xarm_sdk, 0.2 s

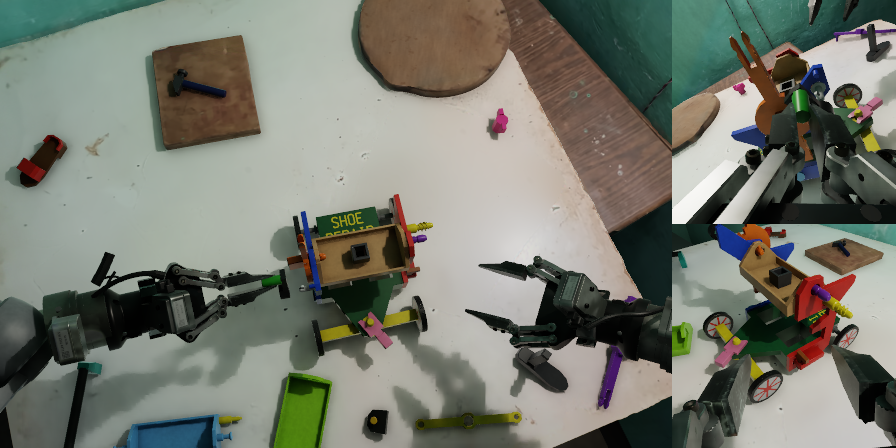R 377 -30 157, 30 84 -46, 95 -28 10, 60. L 363 235 188, 35 -90 -25, -88 -23 -41, 11. Camera 183 140 922, 33 2 -94, 6 -100 0
right.set_servo_cartesian([376.9, -30.1, 157.1, 167.5, -62.1, 84.6])
right.set_gripper_position(574)
left.set_servo_cartesian([362.9, 234.8, 188.0, -121.2, -61.5, -130.6])
left.set_gripper_position(109)

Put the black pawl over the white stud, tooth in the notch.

right.set_servo_cartesian([377.0, -29.9, 157.3, 167.4, -62.1, 84.6])
left.set_servo_cartesian([363.2, 231.8, 188.6, -120.0, -61.7, -131.8])
left.set_gripper_position(0)
